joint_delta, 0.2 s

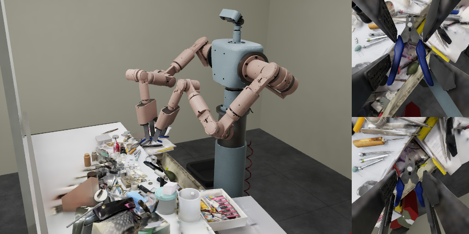R joints -33 108 68 -50 16 110 77, 463 -47 152, -8 7 -99, -71 -70 1, 47. L joints -123 -105 159 -98 -15 101 -33, 427 -10 154, 28 -29 -92, -72 -70 0, 69. Camera 943 1678 908, -32 -88 -34, -94 34 0

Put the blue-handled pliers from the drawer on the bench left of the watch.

R500500500500500500500514 L499500501500499500499459
